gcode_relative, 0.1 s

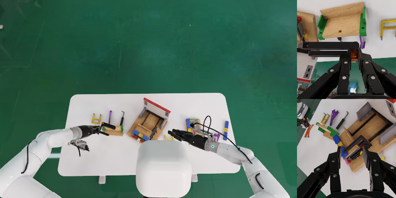R 489 -134 222, 45 73 -51, 47 -68 -56, 38. L 513 316 173, 45 -27 -85, 32 94 -13, 12. Camera 75 8 1393, 47 1 -88, 4 -100 1

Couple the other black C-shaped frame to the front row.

T1 G91 G1 X-0.1 Y14.1 Z-3.7 A0.9 B0.5 C0.0 S37.9
T2 G91 G1 X1.0 Y-11.1 Z5.5 A2.2 B0.4 C-3.3 S0.0
